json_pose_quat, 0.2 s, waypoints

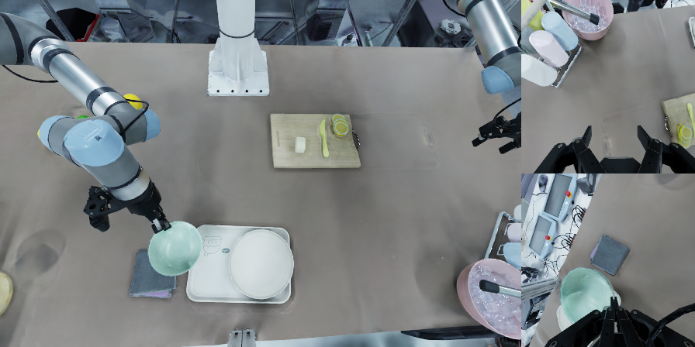R 704 -203 155, 27 14 -95, -83 -46 -30, 2. L 526 736 218, 7 -14 -99, -23 -97 12, 87. Camera 857 2 808, -41 8 -91, 6 100 6
{"right": {"position": [0.704, -0.203, 0.155], "rotation": [0.130, -0.850, 0.503, -0.081], "gripper": 0.002}, "left": {"position": [0.526, 0.736, 0.218], "rotation": [0.064, 0.990, -0.116, 0.045], "gripper": 0.087}}

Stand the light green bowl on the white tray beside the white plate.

{"right": {"position": [0.727, -0.142, 0.133], "gripper": 0.000}, "left": {"gripper": 0.088}}
